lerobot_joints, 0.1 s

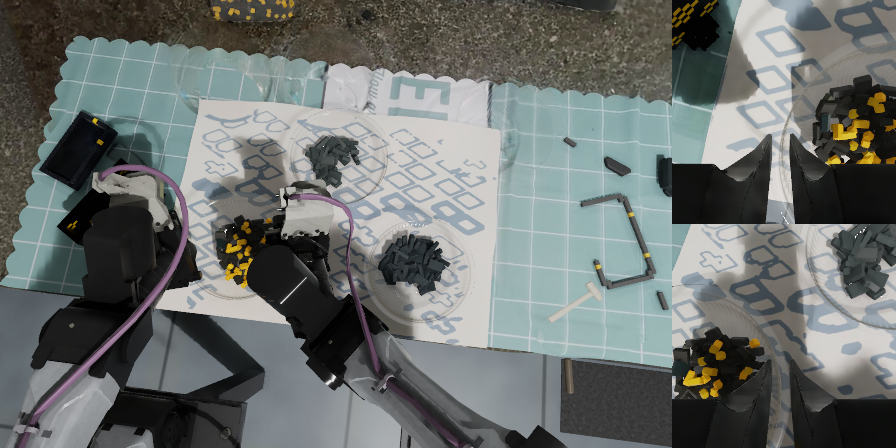R joints 55 97 48 14 27 30, 300 88 91, 80 34 -50, 28 -94 -19, 13. L joints 0 58 31 -24 -4 -16, 253 234 87, 63 8 -77, 26 -96 12, 13. Camera 157 -1 771, 23 3 -97, 12 -99 0
{"right_j1.pos": 54.8, "right_j2.pos": 96.7, "right_j3.pos": 48.3, "right_j4.pos": 14.1, "right_j5.pos": 27.0, "right_j6.pos": 30.2, "right_grip.pos": 14, "left_j1.pos": 0.2, "left_j2.pos": 57.6, "left_j3.pos": 31.1, "left_j4.pos": -24.1, "left_j5.pos": -4.5, "left_j6.pos": -16.3, "left_grip.pos": 15}

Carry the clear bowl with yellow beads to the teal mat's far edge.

{"right_j1.pos": 54.1, "right_j2.pos": 95.1, "right_j3.pos": 51.0, "right_j4.pos": 12.4, "right_j5.pos": 26.7, "right_j6.pos": 30.3, "right_grip.pos": 0, "left_j1.pos": 0.6, "left_j2.pos": 58.3, "left_j3.pos": 35.3, "left_j4.pos": -25.9, "left_j5.pos": -4.5, "left_j6.pos": -16.3, "left_grip.pos": 0}
